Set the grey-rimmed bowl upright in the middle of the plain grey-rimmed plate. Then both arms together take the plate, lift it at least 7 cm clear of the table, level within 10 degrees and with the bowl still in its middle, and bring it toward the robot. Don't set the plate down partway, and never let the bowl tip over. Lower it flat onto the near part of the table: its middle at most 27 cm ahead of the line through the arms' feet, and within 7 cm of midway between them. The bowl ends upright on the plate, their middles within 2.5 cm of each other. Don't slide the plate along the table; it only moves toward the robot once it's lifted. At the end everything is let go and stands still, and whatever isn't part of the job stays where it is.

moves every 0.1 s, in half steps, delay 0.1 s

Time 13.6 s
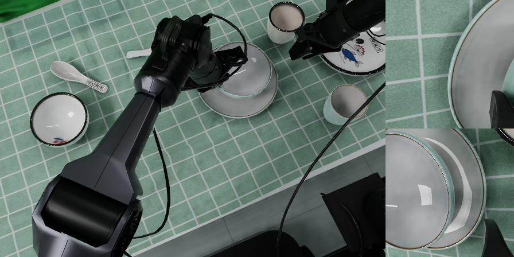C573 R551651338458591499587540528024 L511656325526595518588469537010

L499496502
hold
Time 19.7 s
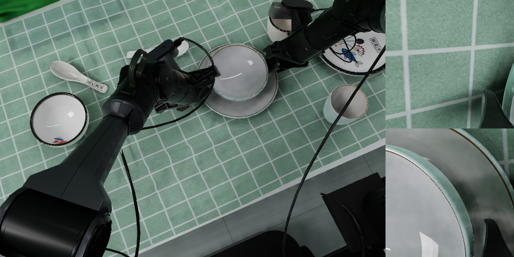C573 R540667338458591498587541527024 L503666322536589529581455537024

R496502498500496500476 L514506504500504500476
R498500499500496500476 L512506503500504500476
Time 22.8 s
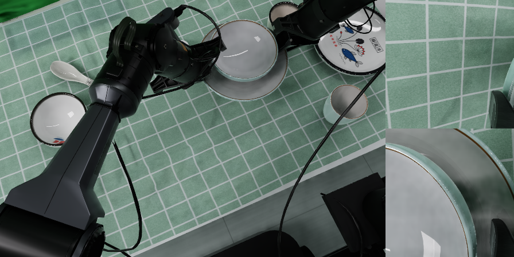C573 R540646339458591499587540528013 L504645324536589528582456537011

R500488500 L501488498
R500494500 L500494500
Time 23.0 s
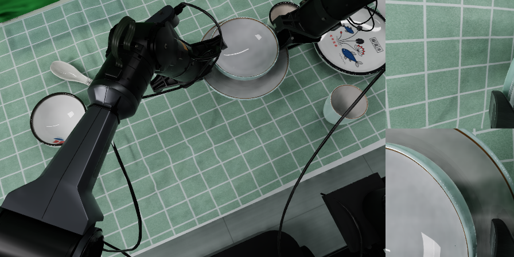C573 R540645339458591499587540528013 L504644324536589528582455537011

hold
hold
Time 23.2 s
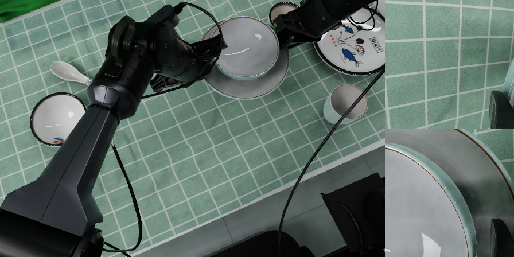C573 R540644339458591499587540528013 L504644324536589528582455537011

hold
R490500483 L492498483
R483502464497500503490 L485498465498502504490
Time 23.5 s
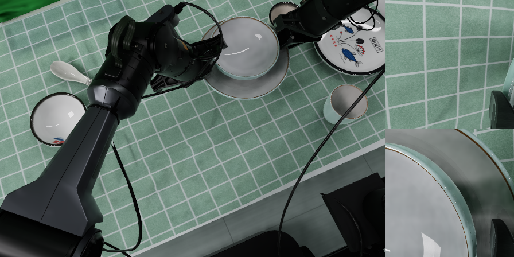C573 R540644339458591499587540528013 L504643323536589528582456537011

R470506437 L470500437
R462510421496502505490 L462502421498502506490
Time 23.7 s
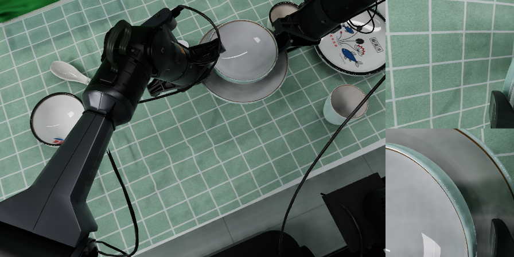C573 R538644334458591498587541528013 L502642318535590527582457538011

R454510409 L456504411
R453510406498502506490 L454502409500502504490
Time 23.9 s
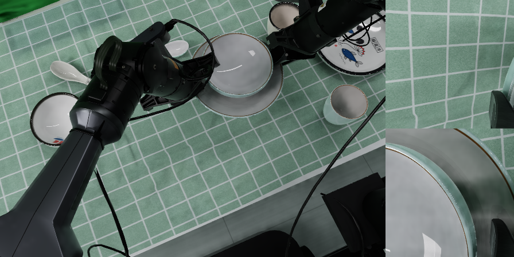C573 R535644326457590496586542527013 L499642310534591526583458538011

R453508406 L454504409
R453508406 L454506409
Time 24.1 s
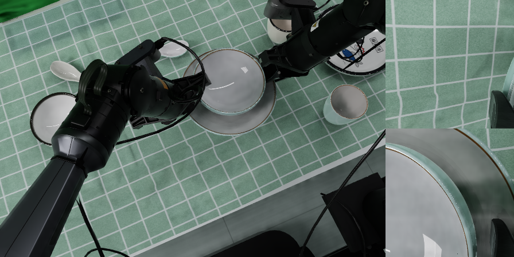C573 R531644317456590495586544527013 L495642302533591525583460538011

R456516411 L457514414
R458524415 L459524417
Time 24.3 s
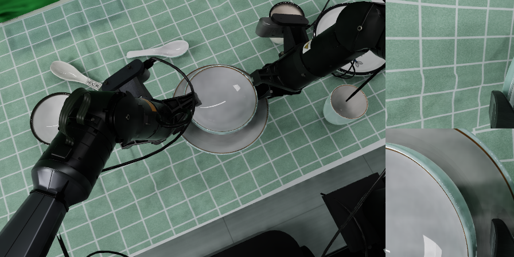C573 R527644309455589495586544527013 L491642293532591525583460538011

R469550441 L473548442
R480570465 L482568466
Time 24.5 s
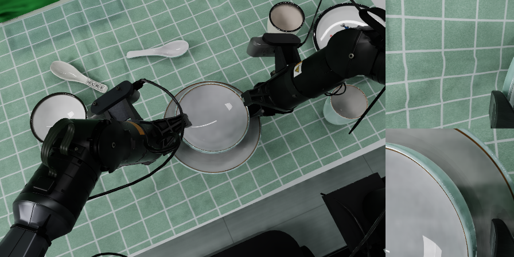C573 R524647302456590495586544527013 L488644286532591525583460538011

R490584489 L493580491
R493590501 L497586501
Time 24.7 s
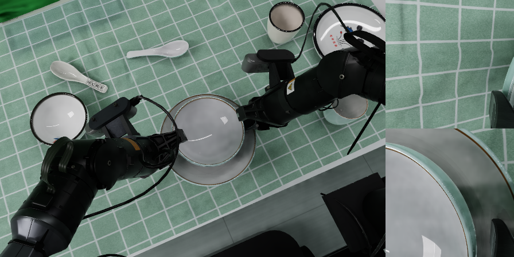C573 R523651300456590495586544527013 L487649284533591525583460538011

R496582509 L499578506
R498570510 L501566507
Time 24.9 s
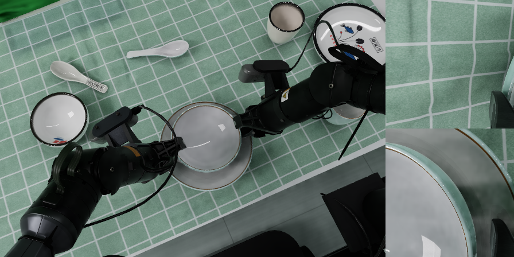C573 R523660299456589495586544526013 L487657284533591525584460537011

R498550510 L501548507
R498538510 L501534507
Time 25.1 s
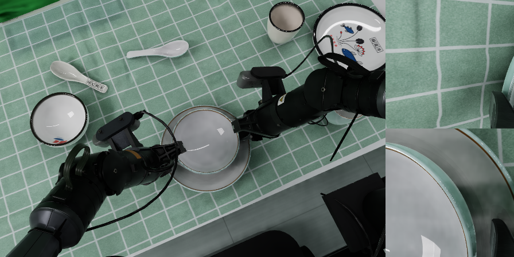C573 R523664299455589495586544527013 L487662284533591526584459536011

R499530508 L502526505
R499528508 L504524502
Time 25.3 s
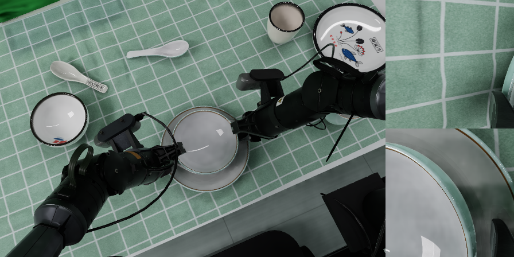C573 R523666300455589496585545527013 L486663285533591527584459536011

R499522506 L504518500
R500516504 L504512500
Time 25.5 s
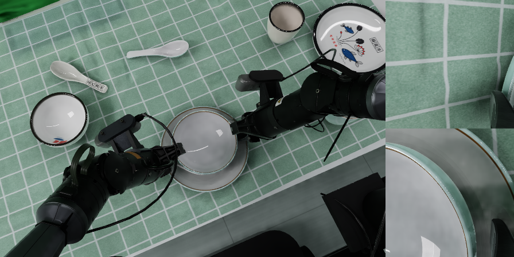C573 R522667300455589496585545527013 L486665285532591527584459536011

R502512505 L505508498
R502510505 L505506498
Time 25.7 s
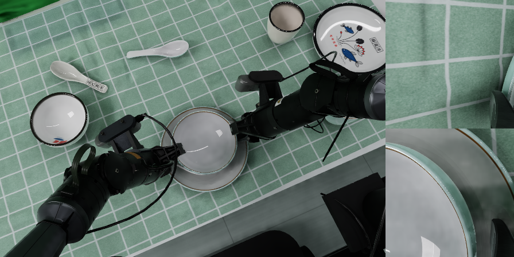C573 R522667300454589497585545527013 L486665285532591527584459535011

R502510505 L505506498
R502510505 L505506498
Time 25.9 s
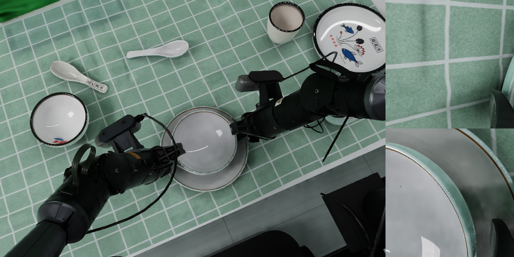C573 R522667300454589497585545527013 L486665285532590528584459535011

R503510503 L506506496
R503510503 L505506498
R503510503 L505510498
R501512503 L506514496
R502512505501500498514 L506514496496498498514
R503512503501500498507 L505514498496498498509
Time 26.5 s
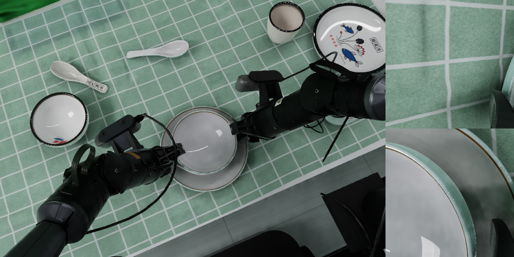C573 R522667300454589497585545528016 L486665285533590528584459534014

R503512503 L505512498496498498505
R509516504 L498514499496494498500
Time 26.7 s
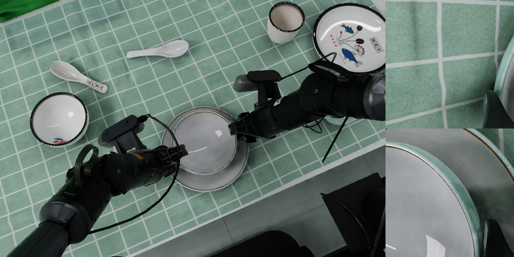C573 R521667300454589497584545529020 L487665285533590527585459532020

R507512503 L498514499494492498500
R507510503 L498514499494492498500
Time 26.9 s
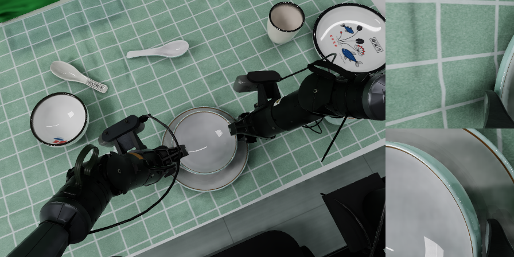C573 R522668300454589497585545528020 L487665285533590528585459532020

R507508503 L496512498494492498500
R514488502 L488490493496494498500
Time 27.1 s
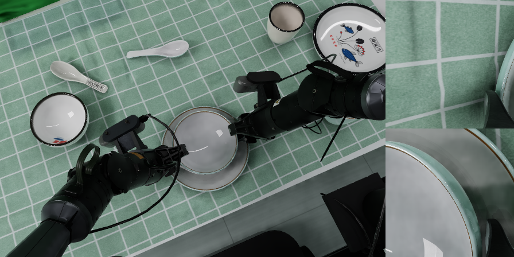C573 R522668300454589496585545528020 L488666285534590527584458534020

R523468501 L480468485
R536436502 L471436477
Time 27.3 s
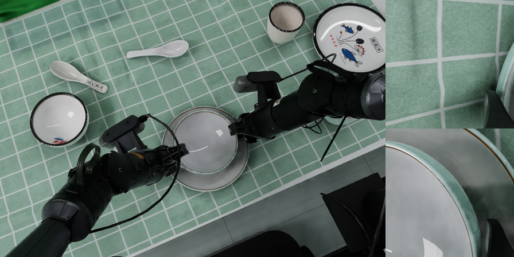C573 R523667300454589497585545528020 L487664285534590528583458535020

R545414502 L465410470
R540410502501500498504 L468410469497500501505
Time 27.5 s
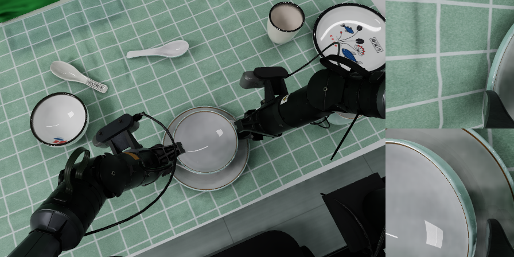C573 R525662300454589497585545528020 L486659284534589529583457535020

R536414502 L469418471497500503505
R524444504 L477452477
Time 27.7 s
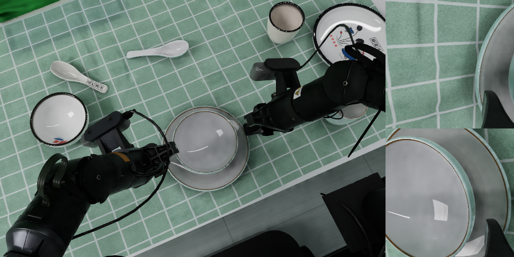C573 R528653300454589497585545528023 L483650282534589529583457535024

R514472502 L483478484
R507490503 L488496488
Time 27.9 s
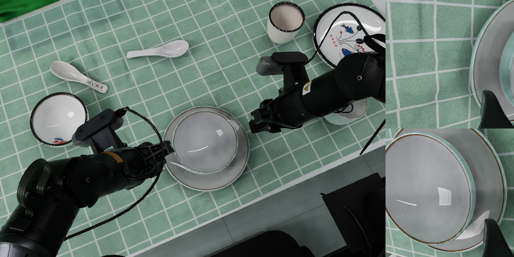C573 R530651299455589495585544528023 L483647281534590529583457535024

R506492507 L489498491
R504492506 L491498492
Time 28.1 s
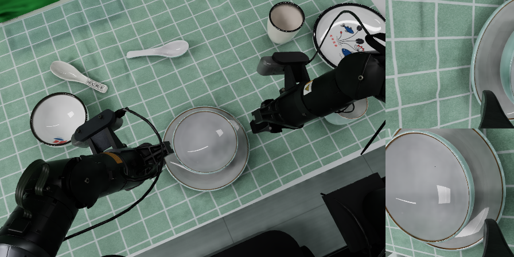C573 R530651299455589495585544528023 L483647281534590528583457535024

R504492506 L490498493
R502494505 L492500494
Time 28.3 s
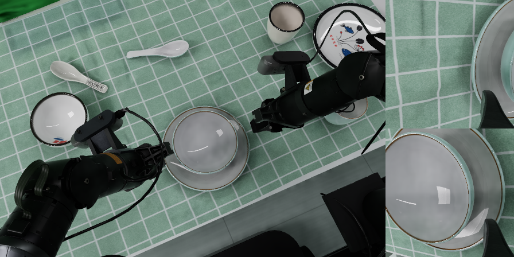C573 R530650300455589496585544528023 L482647280534590528584458535024

R503496503 L494500498
hold
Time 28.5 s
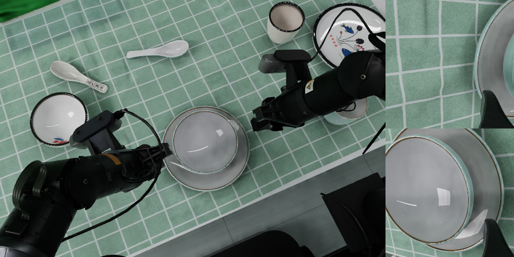C573 R530650300455589497585544528023 L482647280533590527584458535024

hold
hold
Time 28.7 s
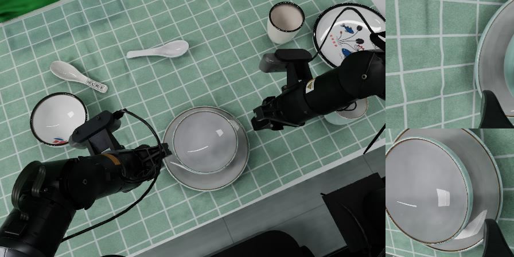C573 R530650301455589497585544528023 L482647280533590527584459535024

hold
hold
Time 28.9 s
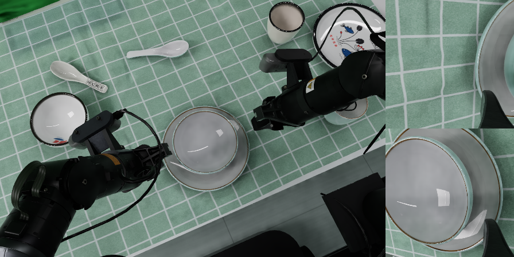C573 R530650301455589497585544528023 L482647280533590527584459535024

hold
hold
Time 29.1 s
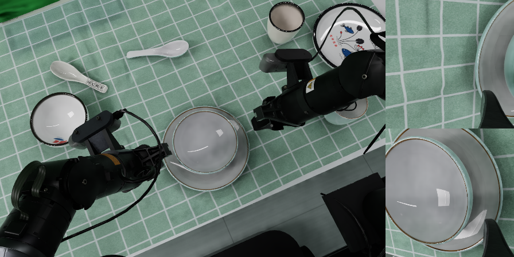C573 R530650301455589497585544528023 L482647280533590527584459535024

hold
hold
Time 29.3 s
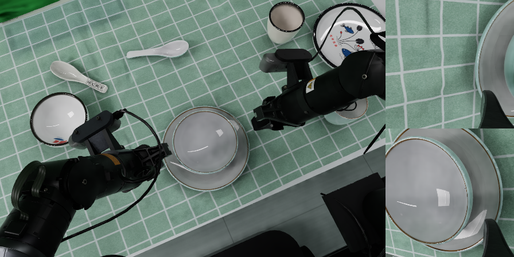C573 R530650301455589497585544528023 L482647280533590527584459535024

hold
hold
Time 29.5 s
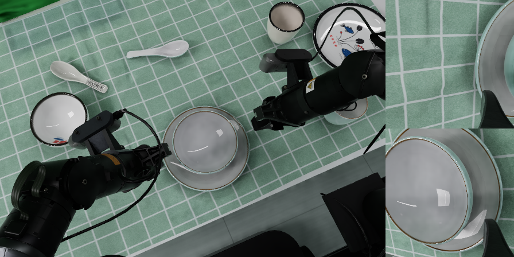C573 R530650301455589497585544528023 L482647280533590527584459535024

hold
hold
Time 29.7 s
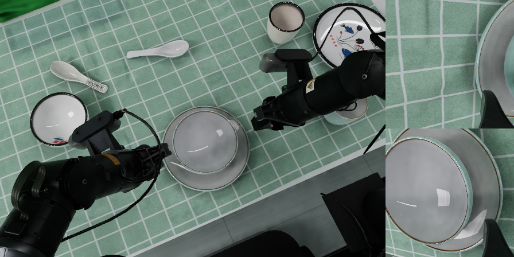C573 R530650301455589497585544528023 L482647280533590527584459535024

done
